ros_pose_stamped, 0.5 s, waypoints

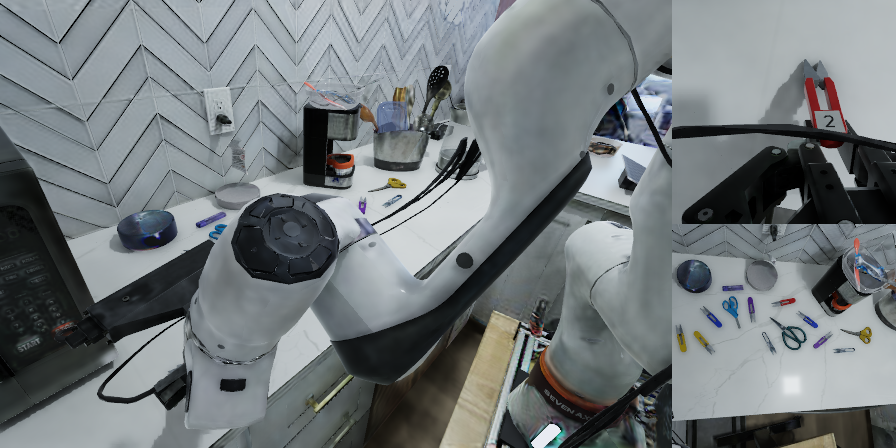R 443 393 56, 49 3 -87, 5 -100 -1, 21. Camera 152 512 478, 48 -70 -53, -81 -59 5
pose: {position: {x: 0.4427, y: 0.3932, z: 0.0557}, orientation: {x: -0.966, y: -0.026, z: -0.256, w: 0.010}}
gripper: {position: 0.0208}

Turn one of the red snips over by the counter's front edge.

pose: {position: {x: 0.4351, y: 0.4168, z: 0.0273}, orientation: {x: -0.996, y: 0.051, z: -0.078, w: -0.006}}
gripper: {position: 0.0001}
